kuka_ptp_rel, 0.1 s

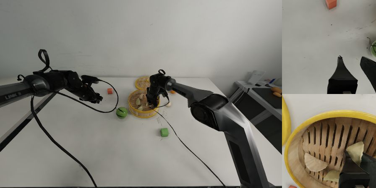R joints 30 136 -118 -1 64 104, 457 -40 47, 17 10 -98, -94 -27 -20, 17. L joints -2 91 -66 -2 44 13, 385 280 145, 41 -2 -91, -24 -97 -8, 38. Camera 19 32 529, 74 -2 -68, -1 -100 2

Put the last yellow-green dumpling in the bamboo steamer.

R: PTP_REL {A1 0.04, A2 -0.02, A3 -0.18, A4 -0.09, A5 0.23, A6 0.43}
R: GRIP(40.2)
L: GRIP(40.1)
